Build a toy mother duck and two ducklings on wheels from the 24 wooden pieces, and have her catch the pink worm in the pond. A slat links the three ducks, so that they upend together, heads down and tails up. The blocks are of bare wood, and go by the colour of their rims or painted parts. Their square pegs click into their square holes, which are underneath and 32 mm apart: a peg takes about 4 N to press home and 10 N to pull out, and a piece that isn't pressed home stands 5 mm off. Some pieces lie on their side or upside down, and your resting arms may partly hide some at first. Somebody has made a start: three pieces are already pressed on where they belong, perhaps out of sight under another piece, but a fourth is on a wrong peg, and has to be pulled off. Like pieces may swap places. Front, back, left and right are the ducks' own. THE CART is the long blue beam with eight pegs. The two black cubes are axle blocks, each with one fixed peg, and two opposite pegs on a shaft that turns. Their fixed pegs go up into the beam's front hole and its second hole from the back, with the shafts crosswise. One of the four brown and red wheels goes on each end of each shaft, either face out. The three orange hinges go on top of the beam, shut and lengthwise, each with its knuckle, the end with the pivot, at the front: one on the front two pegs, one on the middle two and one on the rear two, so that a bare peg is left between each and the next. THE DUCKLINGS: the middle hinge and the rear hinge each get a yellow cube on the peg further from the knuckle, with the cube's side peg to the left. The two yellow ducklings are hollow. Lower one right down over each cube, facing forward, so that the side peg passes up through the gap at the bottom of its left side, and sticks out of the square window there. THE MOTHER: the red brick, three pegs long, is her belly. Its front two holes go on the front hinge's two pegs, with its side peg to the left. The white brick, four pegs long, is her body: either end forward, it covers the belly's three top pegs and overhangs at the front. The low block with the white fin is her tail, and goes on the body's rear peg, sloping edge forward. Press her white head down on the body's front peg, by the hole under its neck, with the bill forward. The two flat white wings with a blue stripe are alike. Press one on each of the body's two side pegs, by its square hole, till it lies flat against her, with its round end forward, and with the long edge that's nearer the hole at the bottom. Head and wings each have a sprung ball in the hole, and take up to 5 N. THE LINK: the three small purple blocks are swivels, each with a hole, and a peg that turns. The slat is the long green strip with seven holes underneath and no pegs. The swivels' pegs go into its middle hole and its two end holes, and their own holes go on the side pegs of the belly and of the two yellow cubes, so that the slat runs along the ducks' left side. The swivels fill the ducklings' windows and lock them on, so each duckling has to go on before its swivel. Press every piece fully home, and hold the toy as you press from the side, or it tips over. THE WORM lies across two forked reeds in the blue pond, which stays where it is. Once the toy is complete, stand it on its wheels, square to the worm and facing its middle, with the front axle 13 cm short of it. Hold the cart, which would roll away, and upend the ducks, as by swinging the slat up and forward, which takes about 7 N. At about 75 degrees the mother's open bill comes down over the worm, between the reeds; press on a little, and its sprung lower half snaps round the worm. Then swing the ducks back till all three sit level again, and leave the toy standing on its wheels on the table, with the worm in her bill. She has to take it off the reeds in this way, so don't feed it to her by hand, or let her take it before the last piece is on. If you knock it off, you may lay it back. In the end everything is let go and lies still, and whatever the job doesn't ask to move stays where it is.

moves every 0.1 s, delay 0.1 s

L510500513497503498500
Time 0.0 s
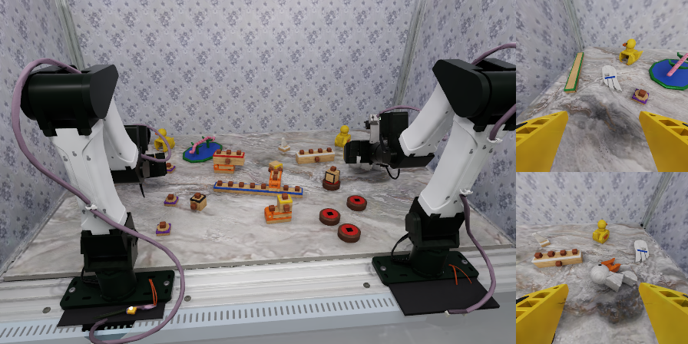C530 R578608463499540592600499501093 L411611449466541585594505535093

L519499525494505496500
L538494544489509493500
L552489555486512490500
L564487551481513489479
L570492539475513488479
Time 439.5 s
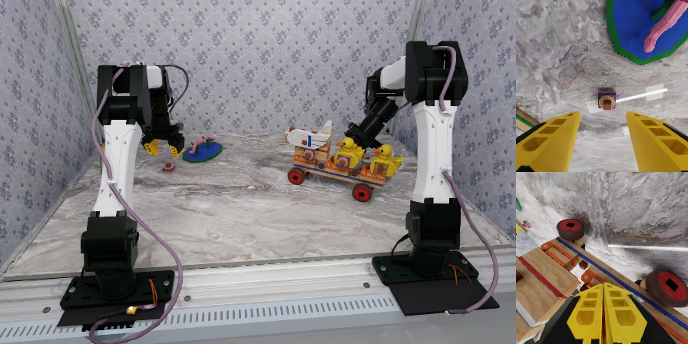C530 R558609450440577479580555475000 L425618474500600503598500480060

L503504491496500500500
L503503492497500500500
L502502493
L502500495
L502496499
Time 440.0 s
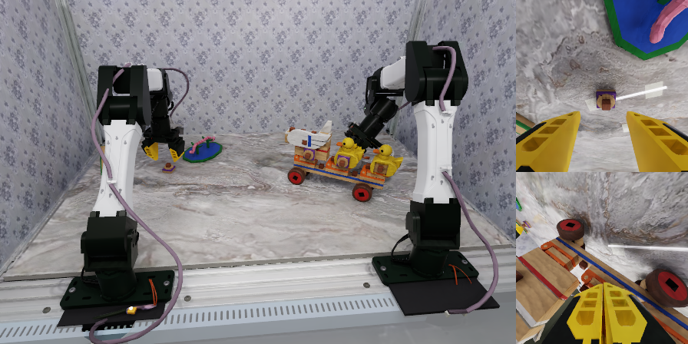C530 R558609450440577479580555475000 L425620472500600500598500480060

L502496499
L501496499
L500496499
L499496499
L499496499
L499496499
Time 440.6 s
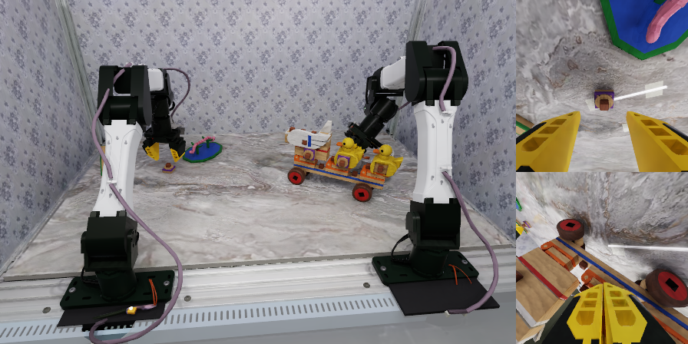C530 R558609450440577479580555475000 L426620472500600499598500479060

L499496500
L499497501
L499497501
L499496501
L500497501
L500497501
L499497501
L499497501
L500497501
L500504502
L500510502
L501517502
L501523503501501500500
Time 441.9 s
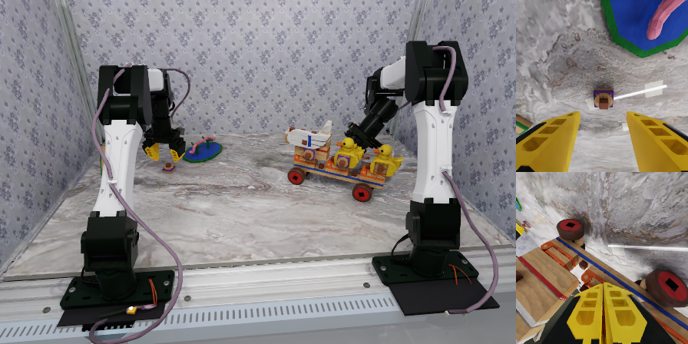C530 R558609450440577479580555475000 L426621471500600498598499479060

L501522505
L501519507503501500500
L502515506
L501511505
L501508505
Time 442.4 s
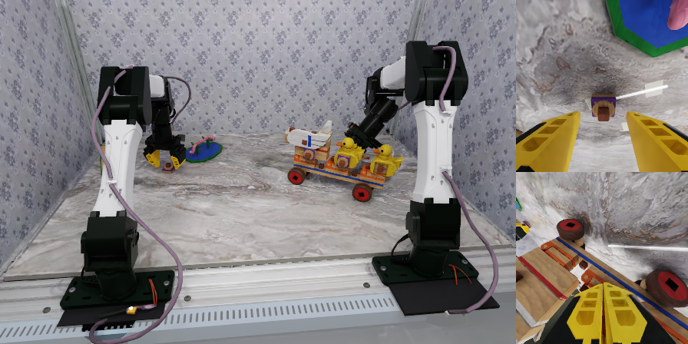C530 R558609450440577479580555475000 L426626471500600498598499479060

L502507505
L502506504
L502506504
L502506503
L502505501
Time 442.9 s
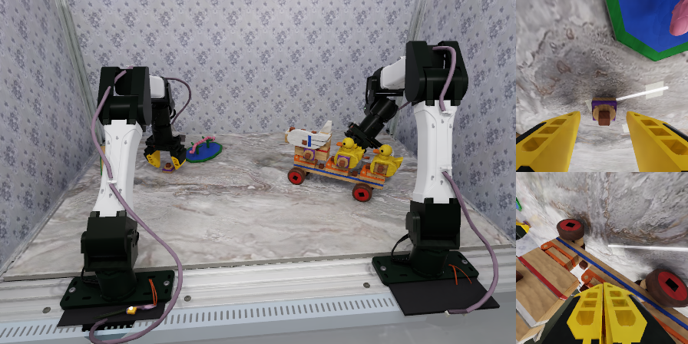C530 R558609450440577479580555475000 L426626472500600500598500479060

L501504500
L501503500
hold
hold
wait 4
L500501500499500500460
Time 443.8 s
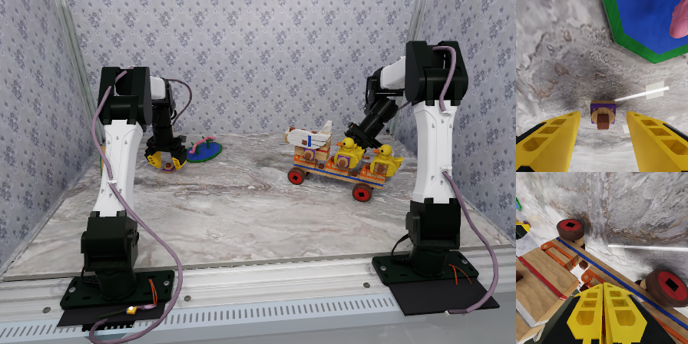C530 R558609450440577479580555475000 L426627472500600500598500479060

L500502500499500500460
L500501500499500500461
L500501500499500500471
L500502499499500500471
L500503498499500500471
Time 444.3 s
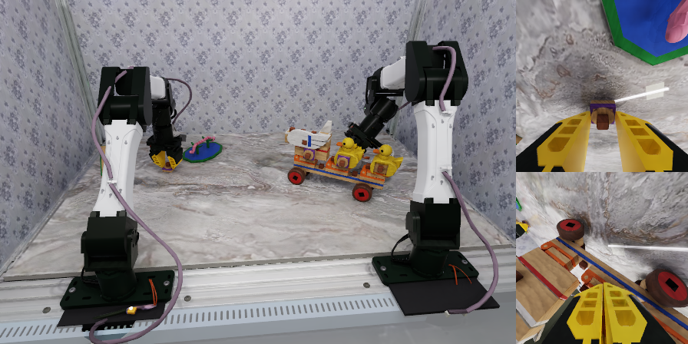C530 R558609450440577479580555475000 L426627473500600501598500479030

L500504497
L500504497
L500504497
L500504497
L500504497
L500504497
L500504497
L500504497
L500503498
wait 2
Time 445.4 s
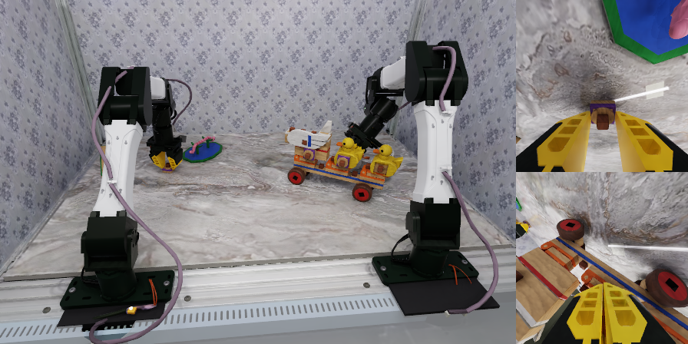C530 R558609450440577479580555475000 L426627472500600500598500479030

hold
R505500509 L500485500
R511500518 L500470500
R528501516499503500500 L500443496505500500490
R545510508497506500500 L501420495511500500490
R558518490494509500500 L501402484516500500490
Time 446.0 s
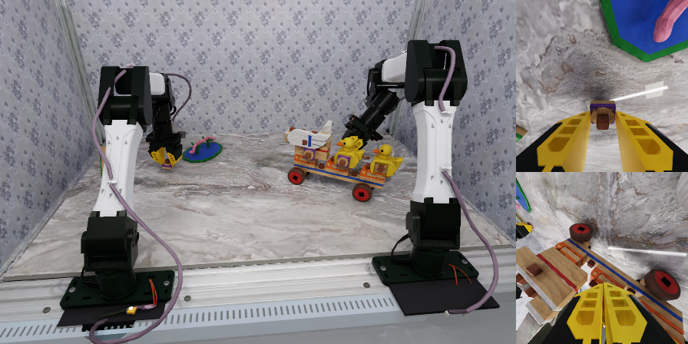C530 R561604454440578482580556478000 L426623472500600500598500479030

R562520480495510499500 L501383480522500500490
R549520471495507499500 L508379475526499501490
R537513469498505499500 L514387473528498502490
R519505474501502498500 L537413487531495501490
R507503477503501498500 L556432504535491501490
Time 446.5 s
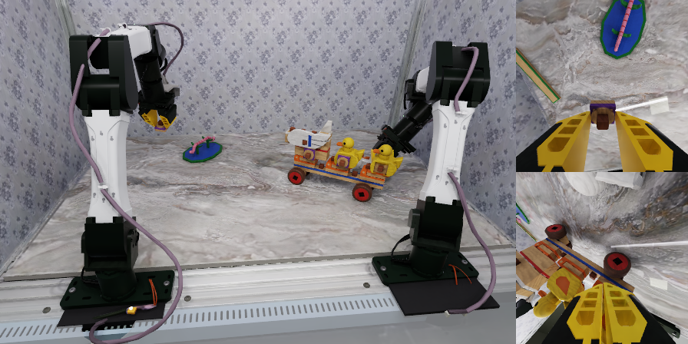C530 R579608445436575485574556463000 L430585464500597525598506479030

R503505487503500497500 L572449523539487497490
R505508497503500497500 L576455537542483492490
R507510505503500497500 L575456539543480485490
R507511505502500497500 L574451538544479480490
R507511505502500497500 L575446529543479474490
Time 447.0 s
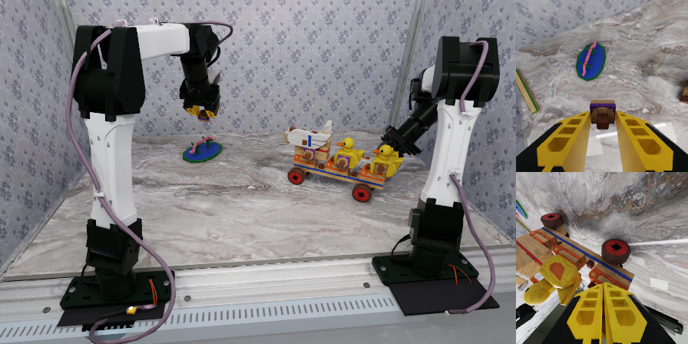C530 R579606440436575485574556464000 L464580465500586551599508486030

R507511505502500497500 L578440523543480470490
R507510504 L579438512540481465490
R505509503 L579438505538482461490
R503507502 L577441495534483456490
R502505501 L575443489531484453490
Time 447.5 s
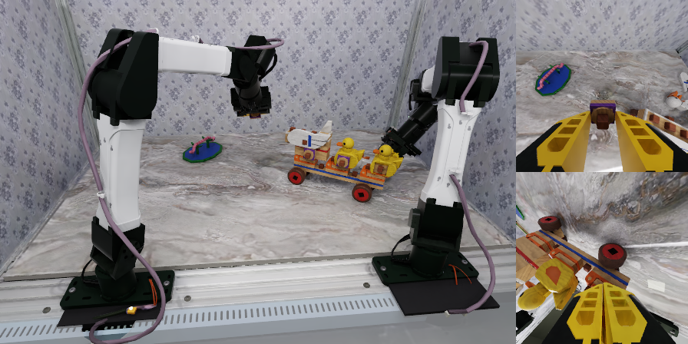C530 R580608441438577487576555466000 L499577464513564576599484497030

R501503500 L572446480526485450490
R500503499 L570449474523486448490
R500503499 L565457467519487446490
R500502499 L561465461515489445490
L555470455511490444490
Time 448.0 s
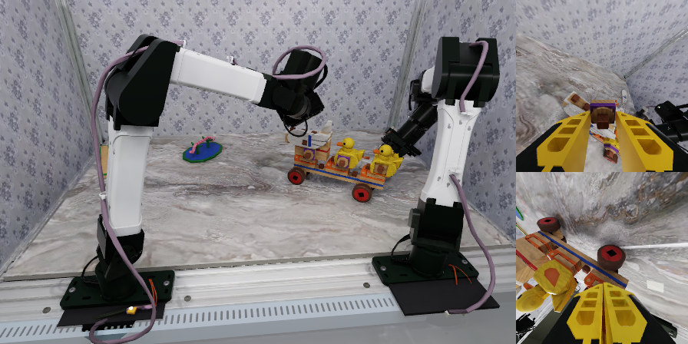C530 R580609441438578487576555466000 L531572448531537587581441497030

L552469451508492442490
L546473447504493440490
L543479445501494440490
L539496452499495444490
L538510460497495448490
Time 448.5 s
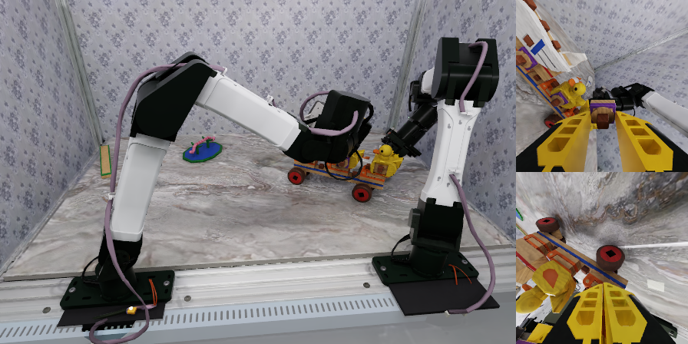C530 R580609441438577486576555466000 L556576422545516588539408496030

L531529485498494460490
L527538507499494469490
L522529520501494475490
L518515525502494477490
L514494529503494478490
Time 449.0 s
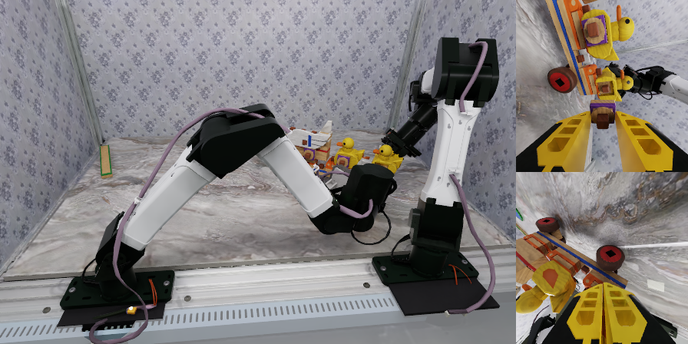C530 R580609441438577486576555466000 L569603413548510587519402501030

L513483532503495480490
L508473526503496482490
L504470519502497484490
L502470512502498486490
L503471509502499487490
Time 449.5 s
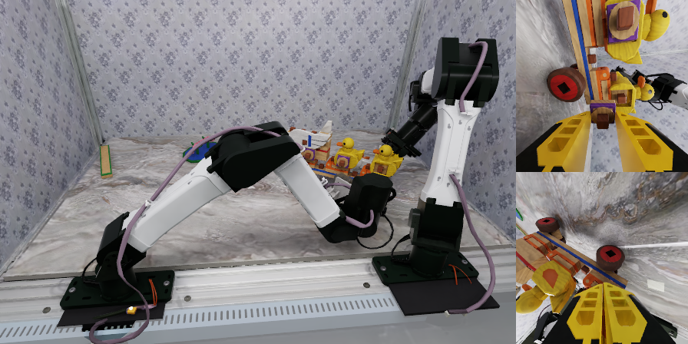C530 R580609441438577486576555466000 L573611420545506589510401502030

L503471509502499488490
L503471509503499488490
L502474508502499489490
L500482506502499492490
L499490503501499496490
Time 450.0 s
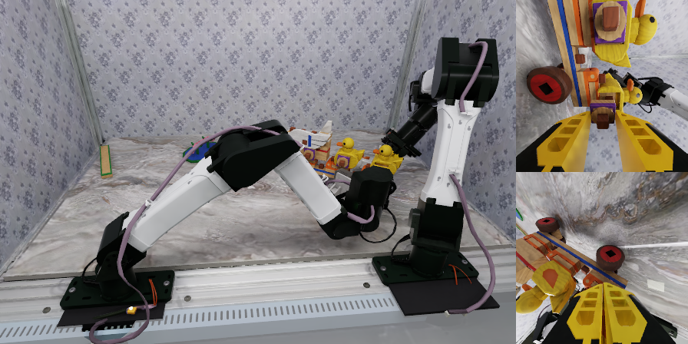C530 R580609441438577486576555466000 L574605422544501590502400500030

L500494501
L501497500
L500498500
hold
hold
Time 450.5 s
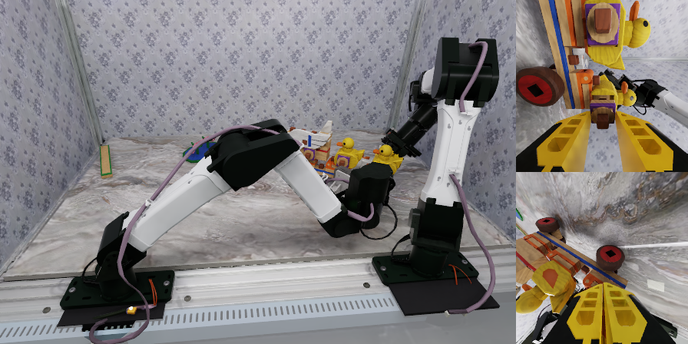C530 R580609441438577486576555465000 L574604423544499590499400500030

hold
R499500497500501500500 L500500501500501501490
R498500494500502500500 L501500502
R498500494 L501500502
R499499497 L501500502
R500496501503502499500
R500496501503501499500
R499496501503501499500
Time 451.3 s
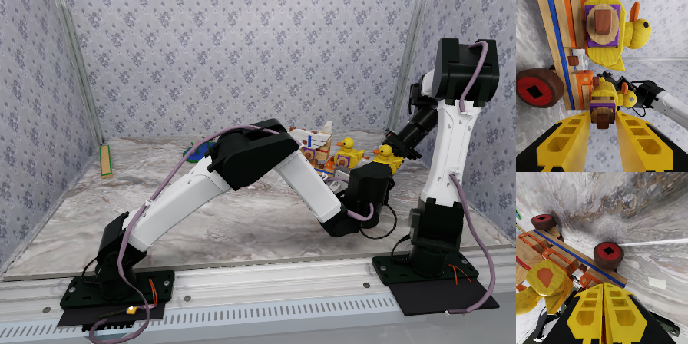C530 R580610439437576484576555464000 L574604423544499590499400500030

R499496501503501499500
R499496502503501499500
R499496502503501500500
R500496501
R499497501
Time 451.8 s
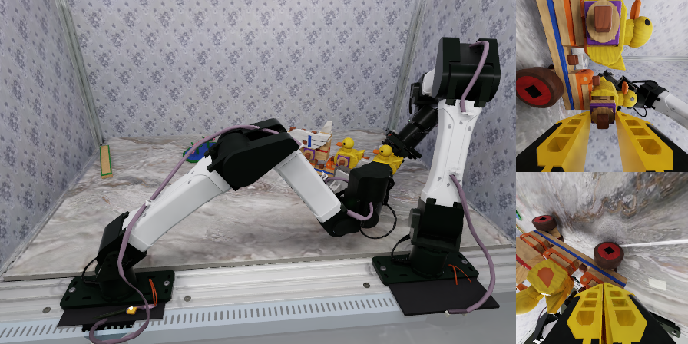C530 R580610439438577486576554464000 L574604423545499590499400500030

R499499501
R500499502
R500500501
hold
hold
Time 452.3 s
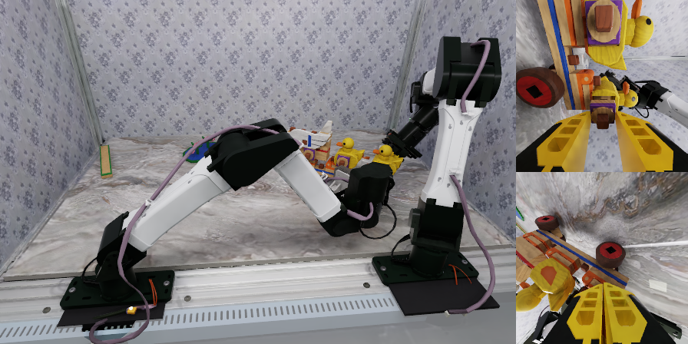C530 R580609439437577487575555464000 L574604423545500589499400500030

hold
L500498501500501499490
L500498501
L500498501
L500498500
L500498499
L500498499
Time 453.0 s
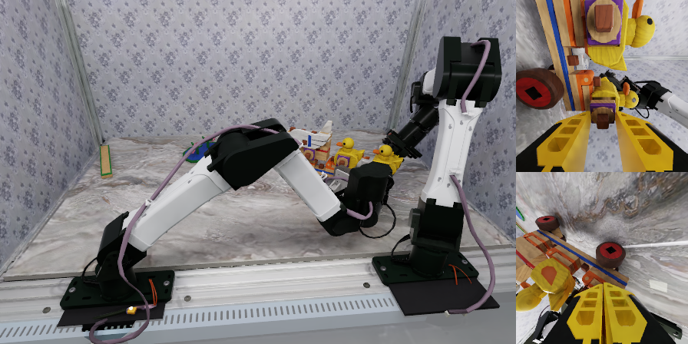C530 R580609439437577487575555464000 L574604424545500589500400500030

L500498499
L500498499
L500498499
L500498500
L500498500
hold
L500498500
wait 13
L501498502
L502499504
L502499504
L502499504
L502499503
L502499503
L502499504
L502499504
L501501503
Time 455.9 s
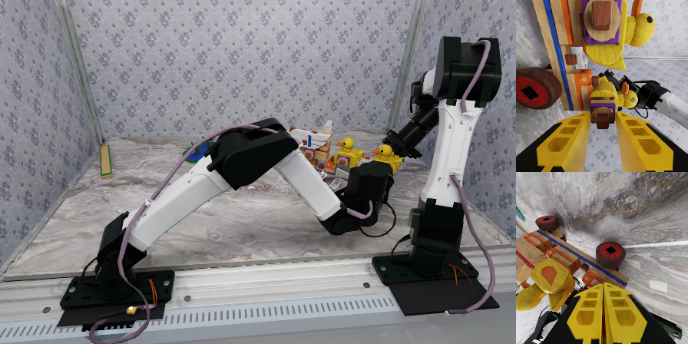C530 R580609439437577487575555464000 L575603424546499589499400500030

L501500502
hold
hold
hold
hold
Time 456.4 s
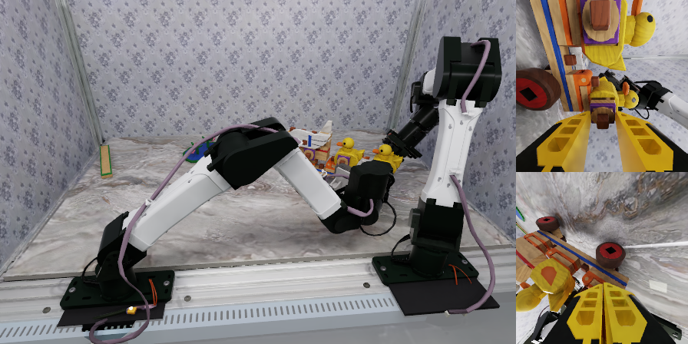C530 R580609439437577488575555464000 L575603425546500589500400500030

hold
R498499496497500500500 L499500505
R497498492496500501500 L499499508501499499490
R496498490495499501500 L498499511
R496497489494499501500 L498499510
R494497487493499501500 L498499513501498499490
R494496484492499502500 L497498516501497498490
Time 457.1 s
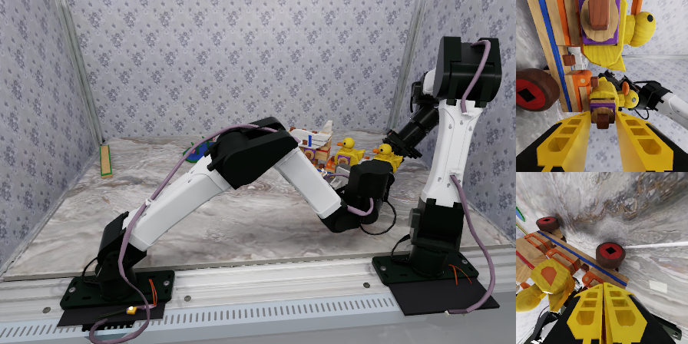C530 R580609439437577488575556464000 L575603425546500589500400500030

R493496482490499502500 L496498518501497498490
R492495479489499503500 L495497520501496498490
R492495478489499502500 L494497519501496499490
R491495478488499503500 L494497518501496499490
R491495477488499503500 L493497518501496499490
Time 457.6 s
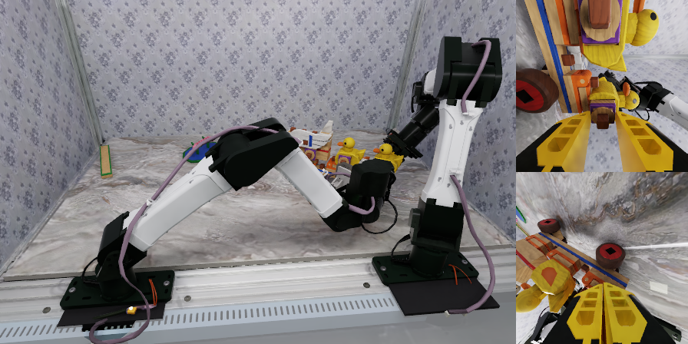C530 R580609440437577489575556464000 L576603426546500589499400500030

R491495477488499503500 L492497518501496499490
R491495477488498503500 L493497517501496498490
R491494477488498503500 L492497517501496498490
R491494477488498503500 L492497517501496498490
R491495477488498503500 L492497517501496498490
R491495477488498503500 L492497517501496499490
R490494476487498503500 L491496521501496498490
R490494475487498503500 L490496524501495498490
R490494474486498503500 L490496526501495498490
R489493473486498503500 L489495529501494498490
R489493472485498503500 L488495531501494498490
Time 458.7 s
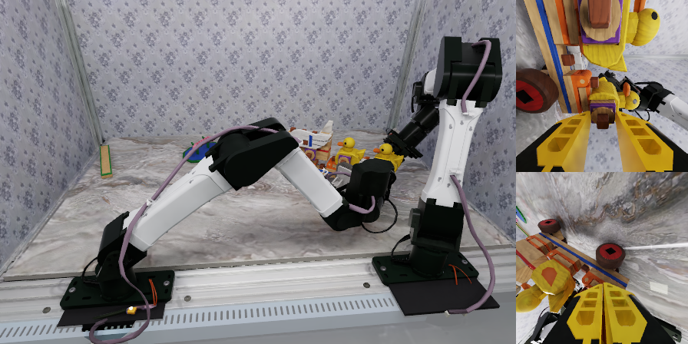C530 R581609440437577489575556464000 L576603426546500589499400501030

R489493470484498503500 L486494532502493498490
R489493469484498503500 L486494532502493498490
R489493468483498503500 L486494530502493498490
R489493468483498503500 L486494529502494498490
R489493467483498503500 L486494529502494498490
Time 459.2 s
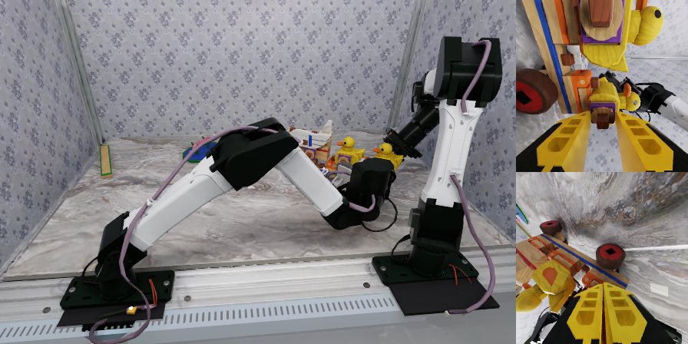C530 R580609441437577491574557465000 L577603427546500589499400501030

R489493467483498503500 L486494529502494498490
R489493467483498503500 L486494529502494498490
R489493467483498503500 L486494528502494498490
R489493467483498503500 L486494529502493498490
R489493467483498503500 L486494528502493498490
R489493467483497503500 L484493533502493498490
R489493467483497503500 L483492536502492498490
R489493467483497503500 L482492538502492497490
R489493466482497503500 L482492537502492497490
R489493465482497502500 L481492538502492497490
R490493465482497502500 L480491540502491497490
